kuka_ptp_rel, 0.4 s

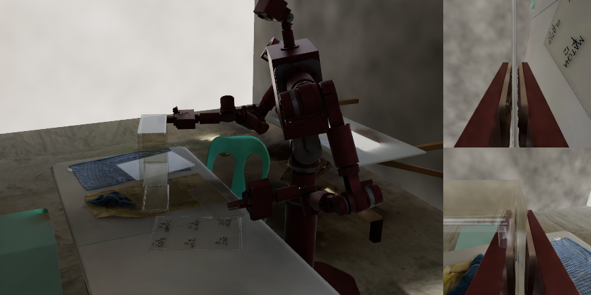R joints 132 -83 -131 -103 -33 52 50, 581 -148 304, 100 10 -1, 10 -100 0, 3. L joints 95 73 -16 -89 94 91 -32, 287 300 131, 96 26 -12, -7 -21 -98, 2. Base. Head 22 60. Camera 295 1954 951, 1 -94 -34, -100 -2 0

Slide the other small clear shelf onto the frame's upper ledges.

R: GRIP(0.0)
L: PTP_REL {A1 -21.94, A2 -0.36, A3 18.09, A4 -9.19, A5 -14.37, A6 -2.18, A7 18.02}
L: GRIP(0.0)
